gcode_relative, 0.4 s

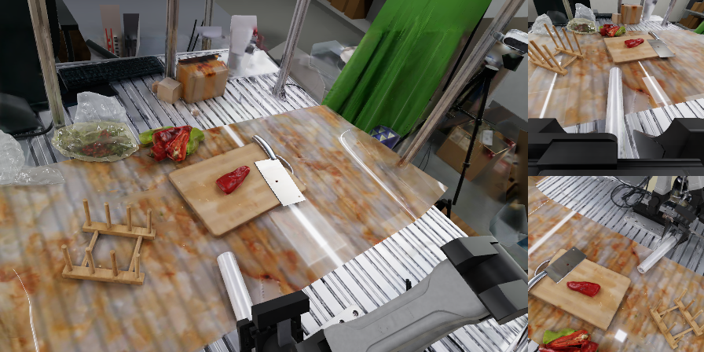R 155 152 48, 80 -20 -57, -21 -98 5, 68. Camera 33 419 726, 49 -54 -69, -55 -80 23

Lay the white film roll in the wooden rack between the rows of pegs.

G91 G1 X0.4 Y0.1 Z-9.6 A0.1 B-0.1 C-0.2 S67.6
